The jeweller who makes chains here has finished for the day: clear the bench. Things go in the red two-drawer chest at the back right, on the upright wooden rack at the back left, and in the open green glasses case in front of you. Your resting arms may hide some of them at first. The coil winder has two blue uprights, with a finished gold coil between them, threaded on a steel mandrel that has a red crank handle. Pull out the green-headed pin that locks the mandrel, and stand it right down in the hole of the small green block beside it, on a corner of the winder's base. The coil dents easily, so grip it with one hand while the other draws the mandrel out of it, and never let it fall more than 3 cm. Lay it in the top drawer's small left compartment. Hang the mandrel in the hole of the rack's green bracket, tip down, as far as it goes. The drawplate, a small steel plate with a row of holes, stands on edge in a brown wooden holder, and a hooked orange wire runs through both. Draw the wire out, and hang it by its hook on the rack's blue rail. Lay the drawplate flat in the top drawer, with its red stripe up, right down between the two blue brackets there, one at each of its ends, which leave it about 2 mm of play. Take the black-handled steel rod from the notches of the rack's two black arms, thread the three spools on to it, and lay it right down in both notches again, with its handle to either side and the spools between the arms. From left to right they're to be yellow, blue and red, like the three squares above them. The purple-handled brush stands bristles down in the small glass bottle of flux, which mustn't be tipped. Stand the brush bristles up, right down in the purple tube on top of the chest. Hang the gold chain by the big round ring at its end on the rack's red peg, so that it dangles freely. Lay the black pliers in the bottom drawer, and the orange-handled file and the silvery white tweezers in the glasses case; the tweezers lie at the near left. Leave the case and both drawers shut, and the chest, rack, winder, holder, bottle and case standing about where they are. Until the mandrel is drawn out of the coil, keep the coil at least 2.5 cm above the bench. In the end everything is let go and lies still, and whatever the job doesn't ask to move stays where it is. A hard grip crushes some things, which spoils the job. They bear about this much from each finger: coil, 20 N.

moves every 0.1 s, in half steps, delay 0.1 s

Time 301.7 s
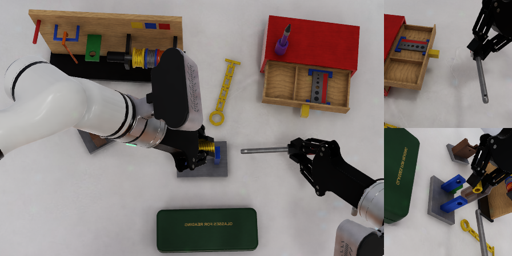C575 R539704299442556560494424565016e613624216 L509705303554584506506503400016e425629263

R520460503510492493500 L552496552514488501500
R512466503508494495500 L545506539512490501500
R508482503525478478500 L551502540512490501500
R504494502541462459500 L553506546514488501500
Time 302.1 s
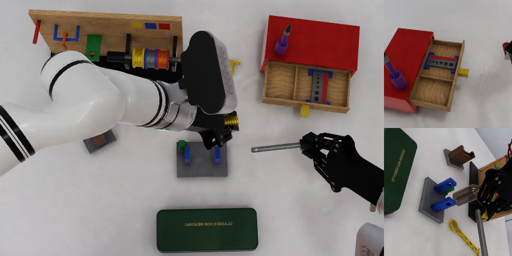C575 R541698299441554560482419556016e616620216 L516706311552584516514510402016e431628265

R502500500539464459500 L553502540514490499500e550512502
R500498502539464461500 L553504538512490499500
R498498502541462459500 L551504542512488499500
R500500502535468463500 L551500536512492499500
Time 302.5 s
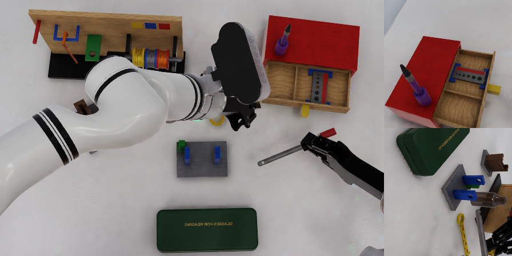C575 R541698299441554560445419520016e616620215 L526707321549582529524519405016e441630266

R500500502521482478500 L533500520508496499500
R498498502517484483500 L527500516506496498500
R498496502521482480500 L526502520506494498500
R498496502521484482500e497510490 L526500520506496498500
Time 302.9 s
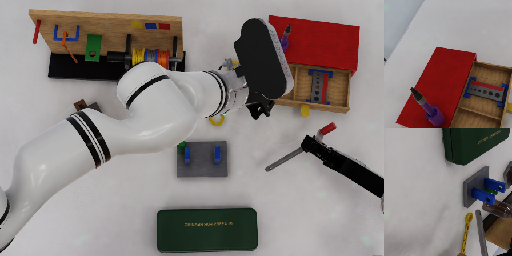C575 R542699299442555560430429497016e615621214 L531708326548580535528524407016e448630266

R498498500515486485500 L525498514506498500500
R498500500511488487500 L519498513504496500500
R498498502511490489500 L519498509
R500498502509492491500 L513498509502498498500e511486507
